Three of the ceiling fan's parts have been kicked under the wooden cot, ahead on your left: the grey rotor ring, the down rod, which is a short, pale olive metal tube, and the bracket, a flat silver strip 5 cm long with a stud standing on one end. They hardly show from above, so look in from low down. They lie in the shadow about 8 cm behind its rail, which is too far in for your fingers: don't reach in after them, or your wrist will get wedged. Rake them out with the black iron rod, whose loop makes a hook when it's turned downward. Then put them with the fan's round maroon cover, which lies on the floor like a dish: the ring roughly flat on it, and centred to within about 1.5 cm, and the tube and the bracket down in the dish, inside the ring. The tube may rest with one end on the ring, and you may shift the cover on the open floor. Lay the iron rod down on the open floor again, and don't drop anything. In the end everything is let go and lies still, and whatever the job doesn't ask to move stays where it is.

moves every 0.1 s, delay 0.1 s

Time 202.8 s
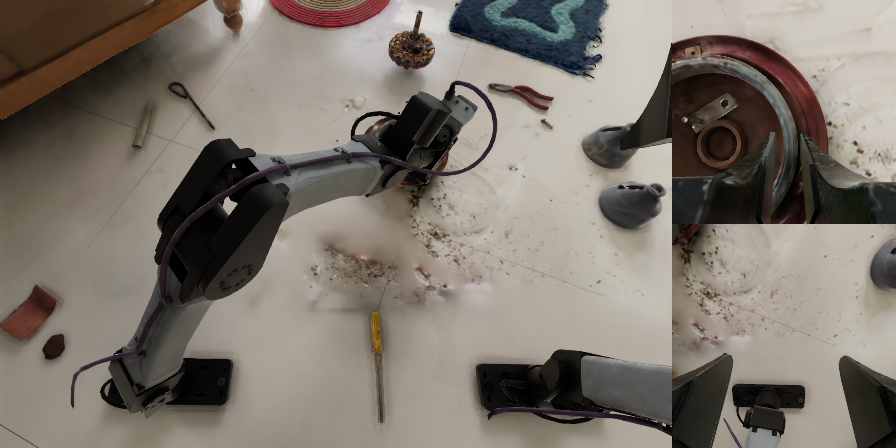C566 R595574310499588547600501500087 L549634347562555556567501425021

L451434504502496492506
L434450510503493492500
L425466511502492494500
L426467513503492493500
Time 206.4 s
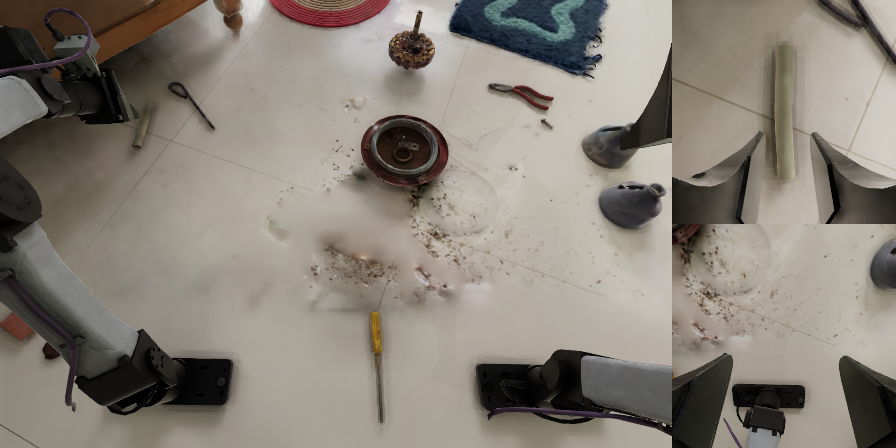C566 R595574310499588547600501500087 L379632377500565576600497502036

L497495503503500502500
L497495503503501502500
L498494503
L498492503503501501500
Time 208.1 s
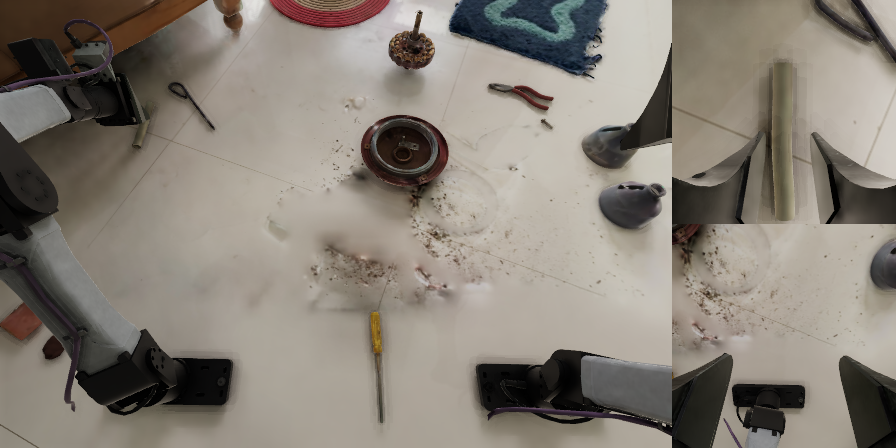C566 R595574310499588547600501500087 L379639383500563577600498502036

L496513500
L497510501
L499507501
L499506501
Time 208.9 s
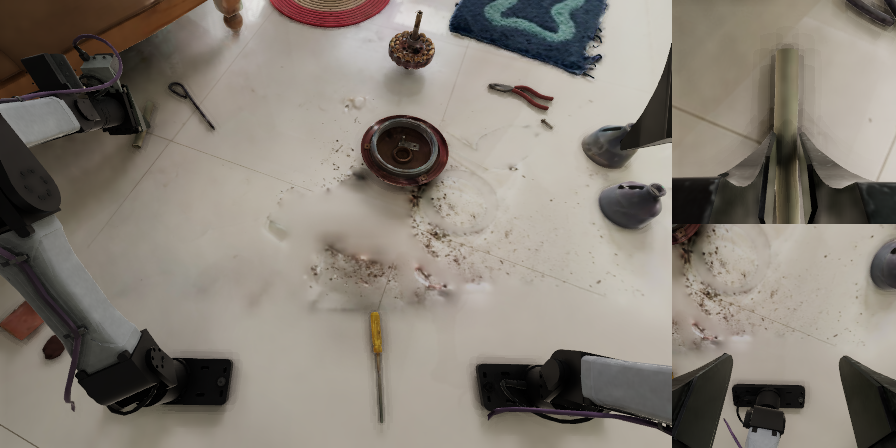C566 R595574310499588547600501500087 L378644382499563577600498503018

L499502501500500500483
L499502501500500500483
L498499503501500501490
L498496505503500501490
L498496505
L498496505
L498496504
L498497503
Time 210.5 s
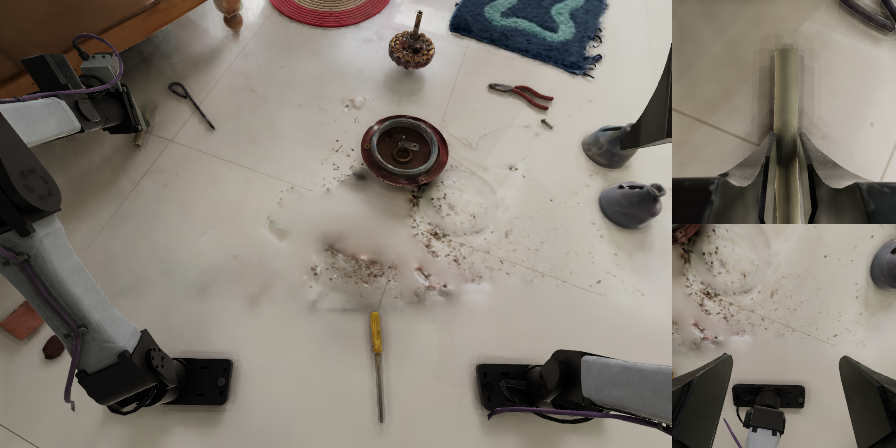C566 R595574310499588547600501500087 L378644383498562578600499503018

L500498501
L500498501
L500498501
L500498501
L500498501
L500498501
L500498501
L500498501
L500498501
L501481498
L502464496502500500490
L503441494503500501490
L503418493504500502490
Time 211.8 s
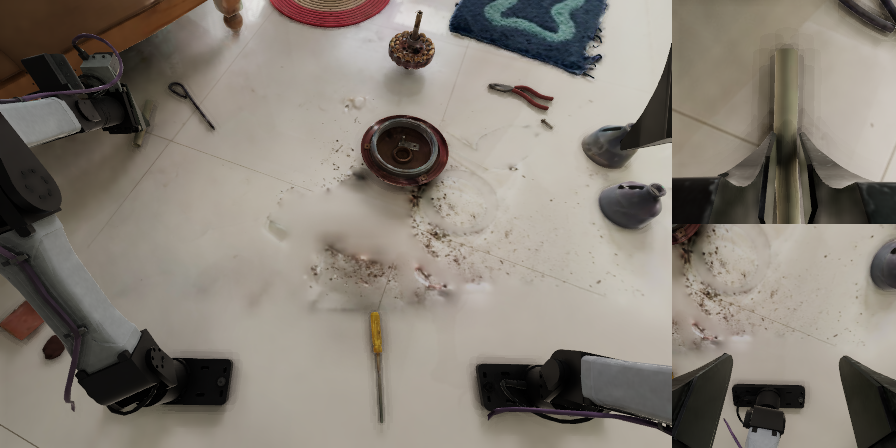C566 R595574310499588547600501500087 L378644383499562578600499503018

L513402493507502502490
L522394495509504502490
L543412493509508499490
L561435489508511496490
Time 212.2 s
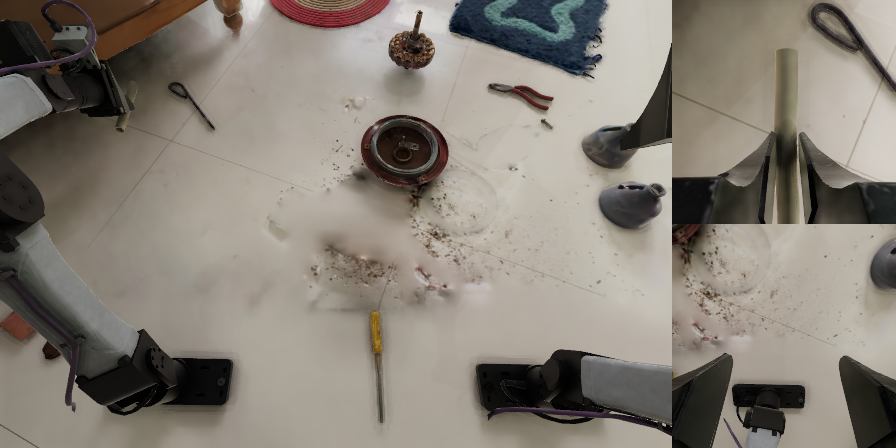C566 R595574310499588547600501500087 L379625381498559580600501503018

L583456488508515495490
L596469487508517494490
L597469489510518495490
L594462491513517495490
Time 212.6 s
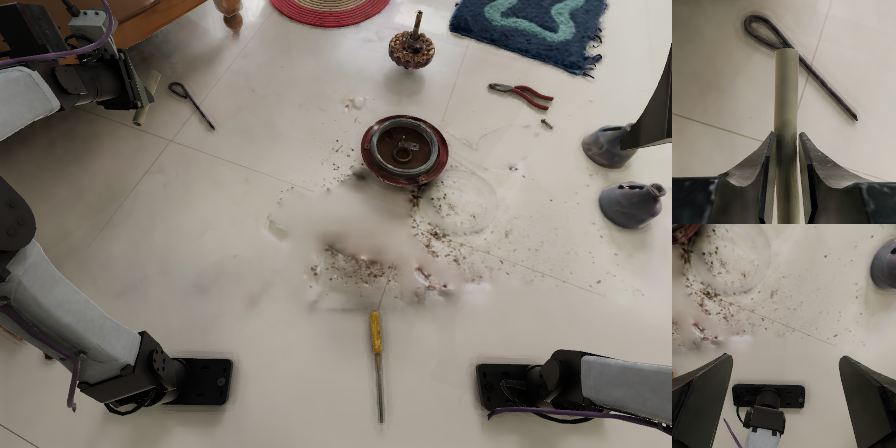C566 R595574310499588547600501500087 L401619376509558581600497490018

L589456491514516496490
L587455491515515496490
L586457490514514496490
L585461489513513496490
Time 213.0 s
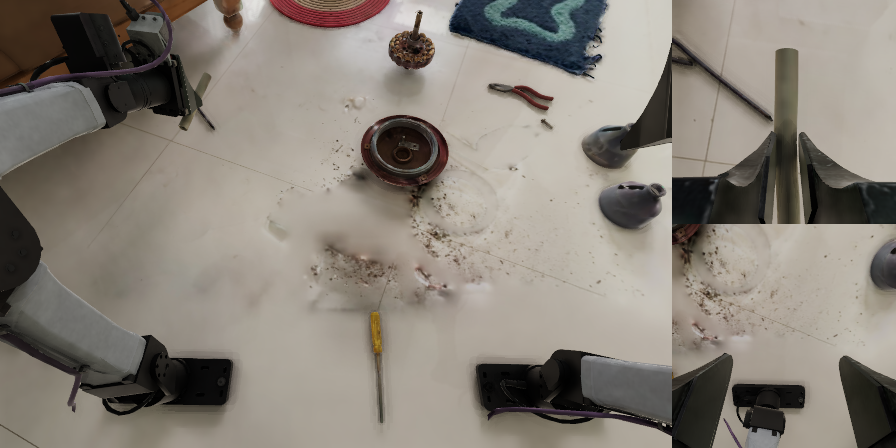C566 R595574310499588547600501500087 L429617373524553581596495474018

L584463488512512496490
L582463488512512496490
L582467487511512496490
L582472487510512496490
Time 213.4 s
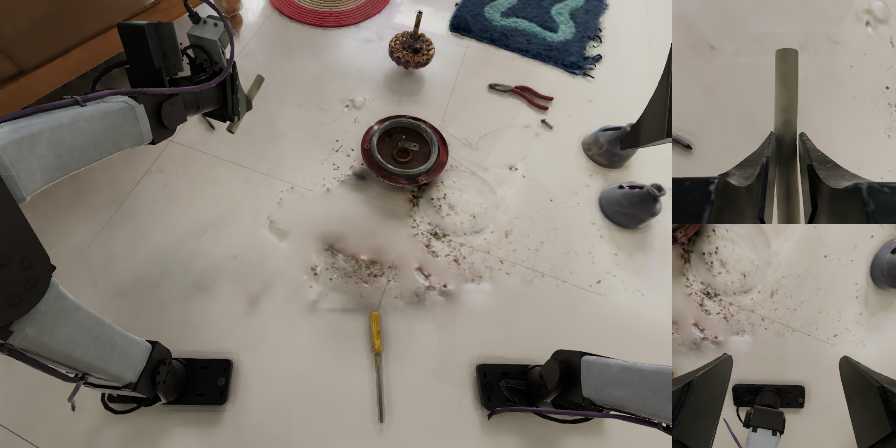C566 R595574310499588547600501500087 L456615368539549578591495458018

L583468491511511495490
L585465495512511494490
L585466495511512494490
L586469495510512494490
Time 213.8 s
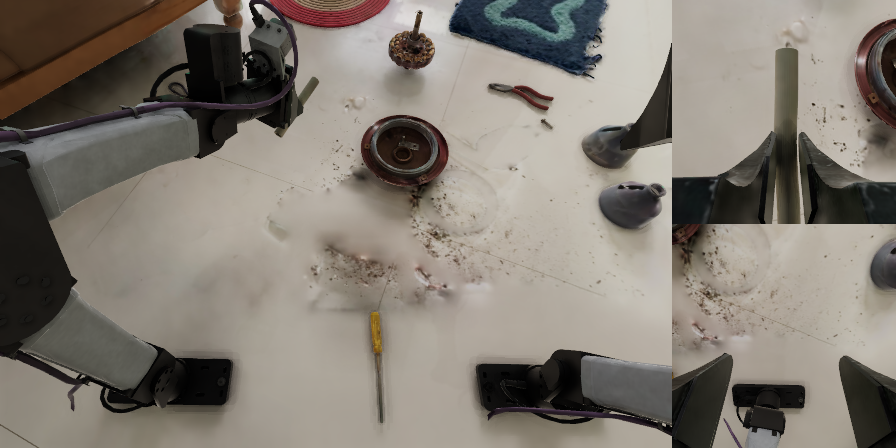C566 R595574310499588547600501500087 L484612363553543573582495443018

L585471493509512494490
L585472490509512494490
L586472489508512493490
L586472488507511492490
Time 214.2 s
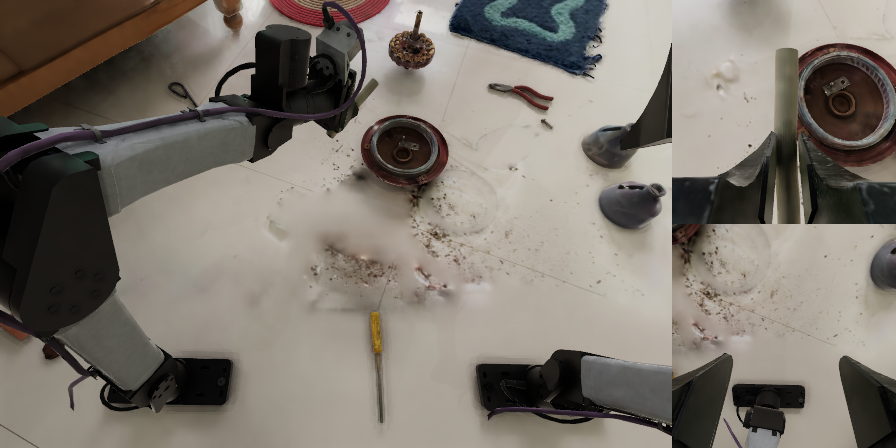C566 R595574310499588547600501500087 L511610359565538566572496431018

L581475492509511493490
L575478496512511495490
L563494503511508495490
L553508509509506496490
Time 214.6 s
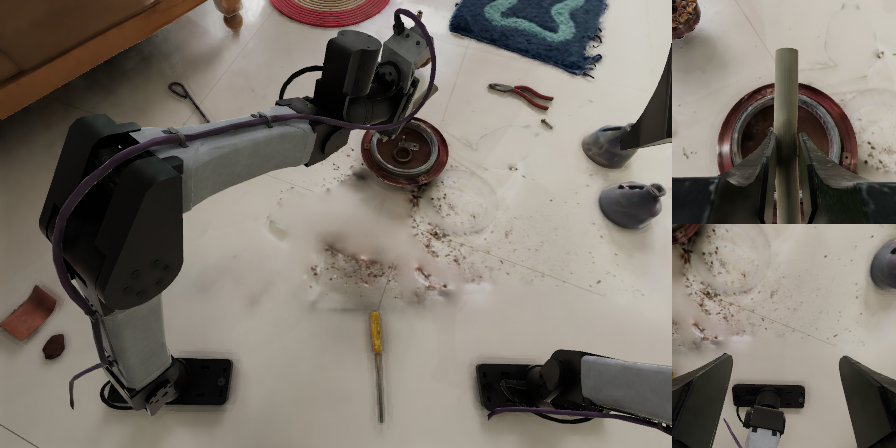C566 R595574310499588547600501500087 L536610356575532557561497421018

L527519518507501497490
L506522526506497498490
L498519518505497498490
L496516512505497498490
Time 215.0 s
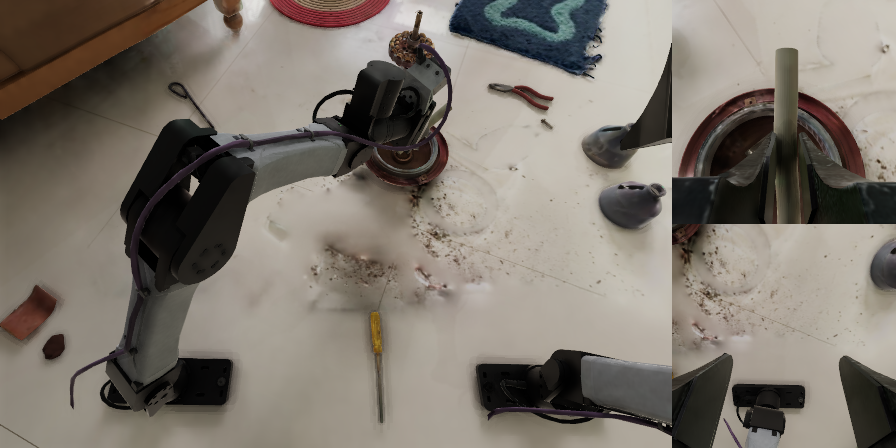C566 R595574310499588547600501500087 L544624359577533555559498419018

L497511508505498498490
L499511504504499499490
L501508503503499499490
L501505503503499499490
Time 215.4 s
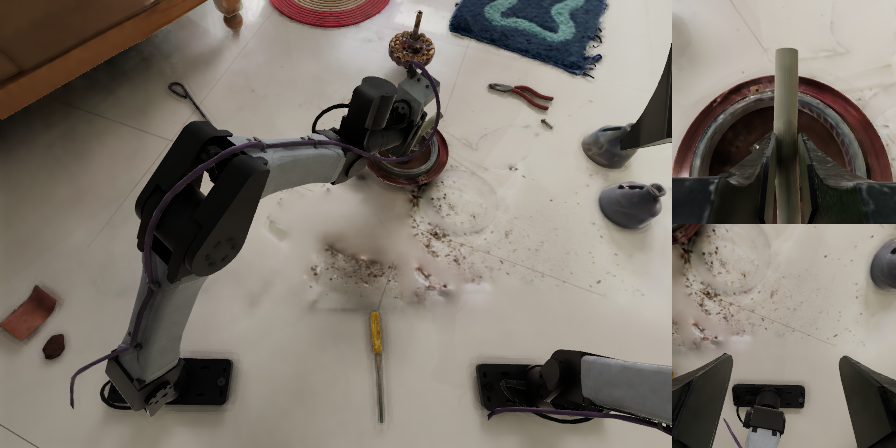C566 R595574310499588547600501500087 L543631360576533556560498420018

L501501503503499499490
L501499503503499499490
L499505501501499501490
L497511499499499503490
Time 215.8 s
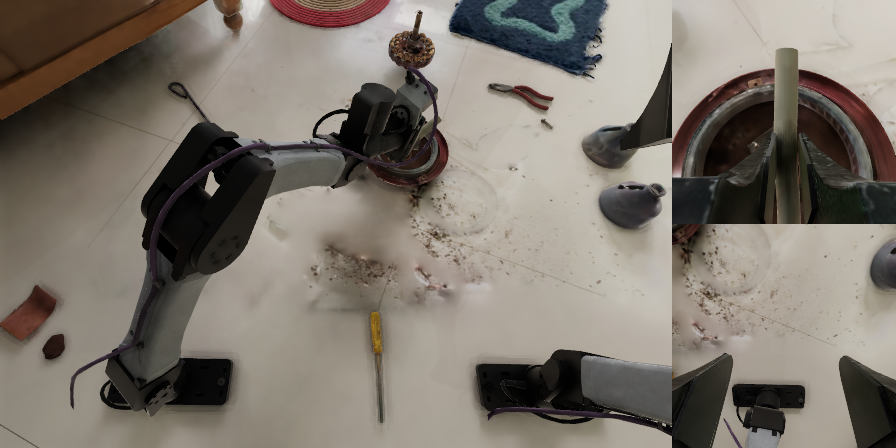C566 R595574310499588547600501500087 L543633360576533556560498420018

L497510499499499503490
L498507499
L498504499
L498503500
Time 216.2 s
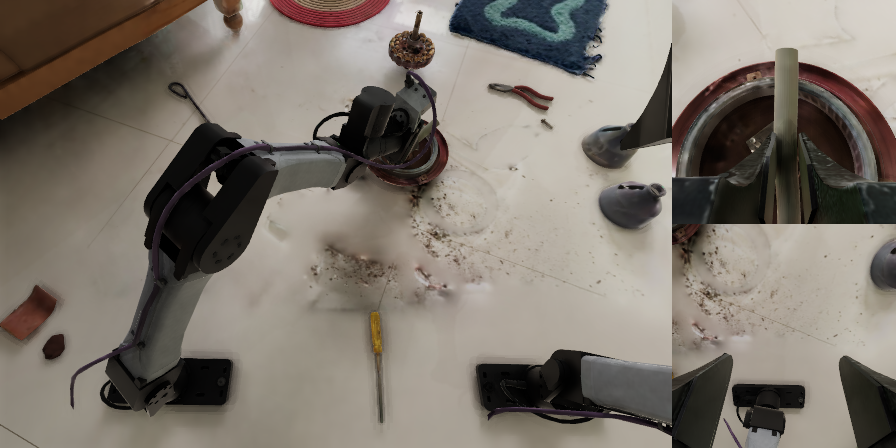C566 R595574310499588547600501500087 L542635360575534556560498420018

L498503500
L499502499
L499502499
L499502500
L499502500
L499502499
L499502500
L499502499
L499502500
L499502500500500502514
L499502500500500502513
L499502499500500502512
L499502500
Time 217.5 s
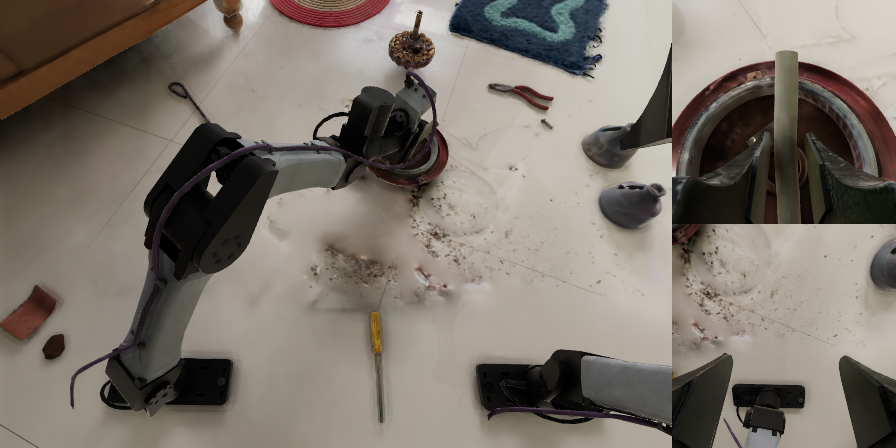C566 R595574310499588547600501500087 L542636360575534556560498420029

L498502500
L498502500
L497490497
L495478495
L491466492498499503500
L489454488498498504500
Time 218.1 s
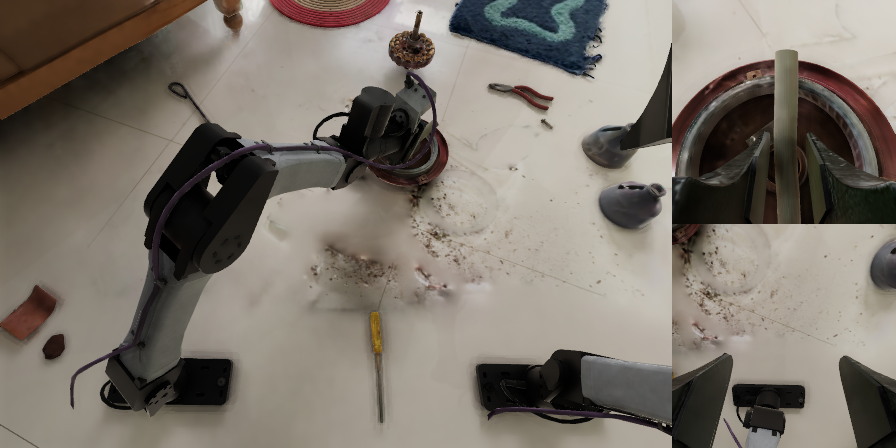C566 R595574310499588547600501500087 L542636360575536556560498420029

L485439480497496504506
L481433473496495504506
L475440462493492507514
L470452455490490509511
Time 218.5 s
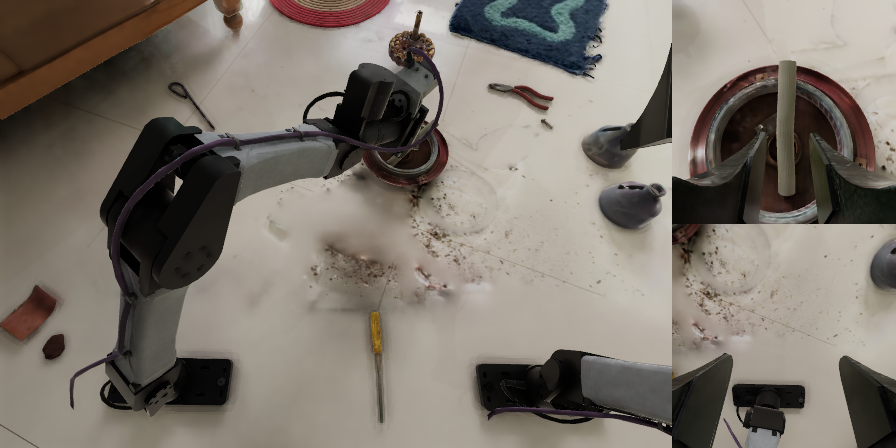C566 R595574310499588547600501500087 L537622356572539558563498423037

L470464453489490510515
L471472455489491510509
L475477461491493508510
L480480464493495507505
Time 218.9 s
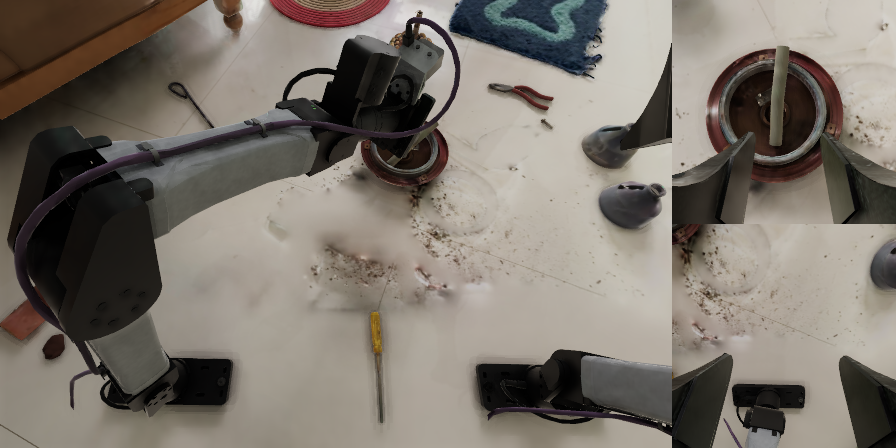C566 R595574310499588547600501500087 L531610346565547560569498428054

L478477474494494504505
L474473484496493502500
L482487496498495502500
L493504503501498503500
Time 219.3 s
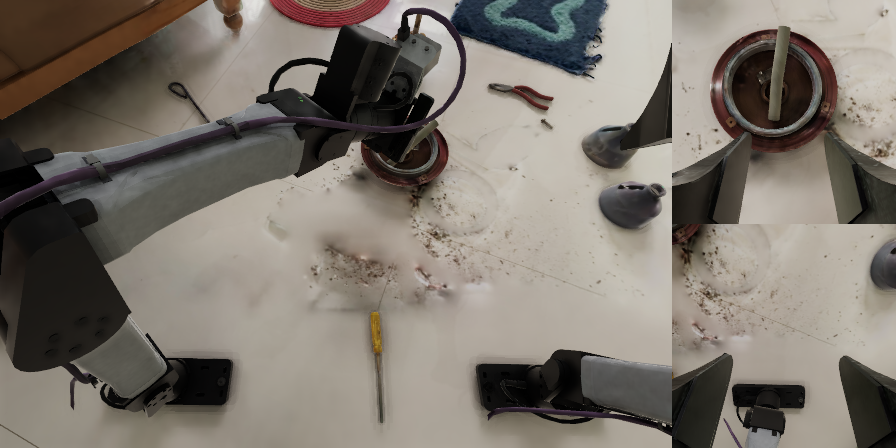C566 R595574310499588547600501500087 L527605341561551561572497430060

L496509504501499503500
L497508503500499503500
L496507501500499503500
L496503501
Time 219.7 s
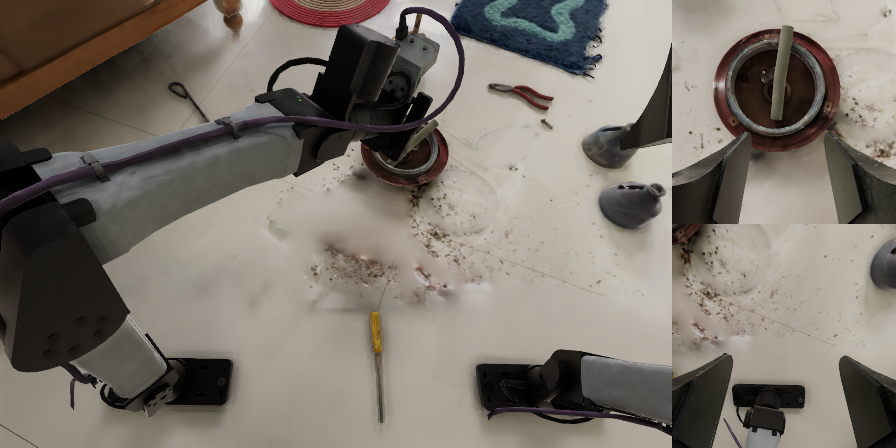C566 R595574310499588547600501500087 L526606342560552561572498431060

L496501501
L496501501
L496501501
L496501501
L496501501
L496501501
L497501500
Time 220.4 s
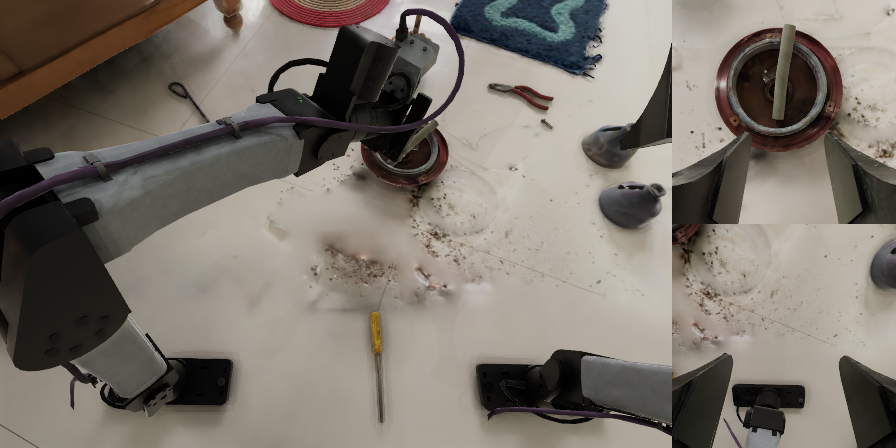C566 R595574310499588547600501500087 L526606342559552562573499431060

L497501499
L498501499
L498501498
L498501498
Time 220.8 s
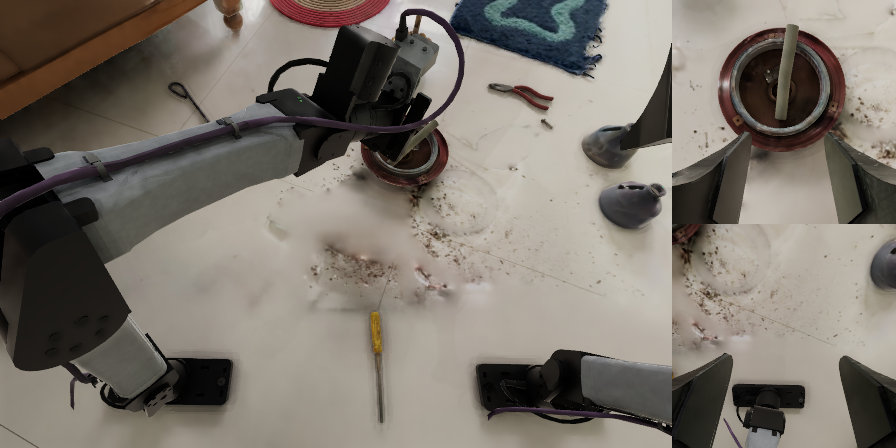C566 R595574310499588547600501500087 L525606343559552562573500432060

L499501498
L499501498
L499501498
L499501498
L499501498
L499501498
L499501498
L499501498
L499501498
L499501498
L499501498
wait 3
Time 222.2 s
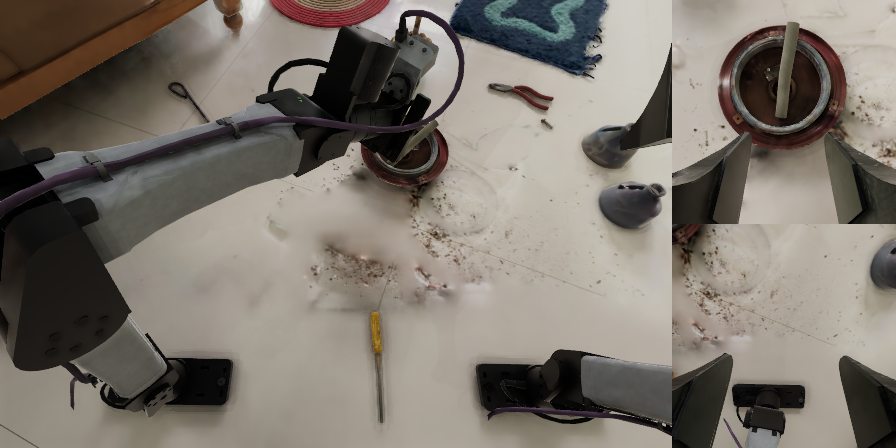C566 R595574310499588547600501500087 L525607342558552562573500432060

hold
hold
hold
hold
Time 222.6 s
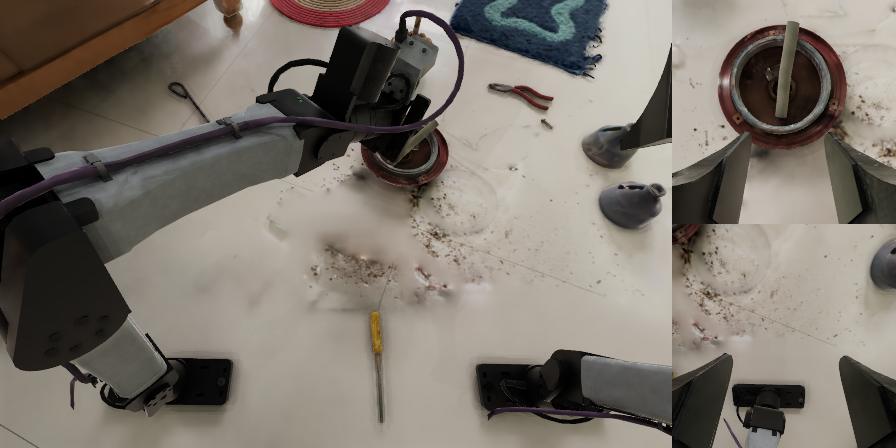C566 R595574310499588547600501500087 L525607342558553562573500432060

done
